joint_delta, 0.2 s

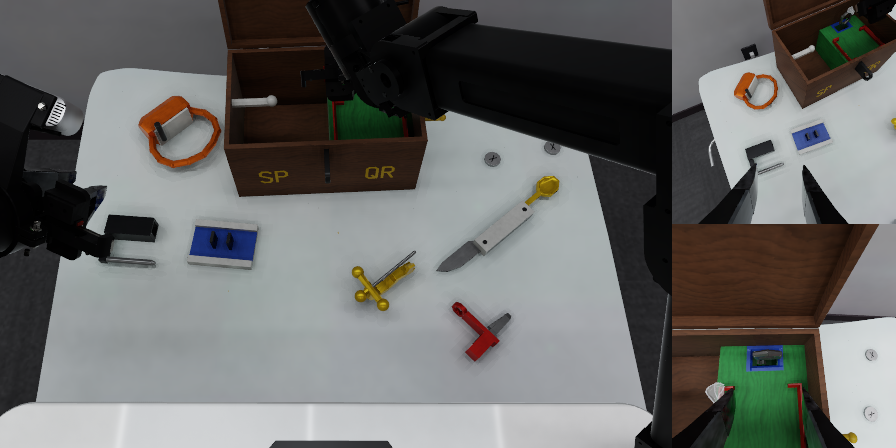R joints 36 117 86 -23 28 26, 461 -73 149, 67 -8 -74, -3 -100 8, 47. L joints -10 50 42 -35 10 11, 265 218 237, 63 -31 -71, -45 -89 -1, 31. Camera 5 2 691, 43 -2 -90, -5 -100 0

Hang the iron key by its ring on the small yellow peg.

R497530544463497504499 L519490479508535528501
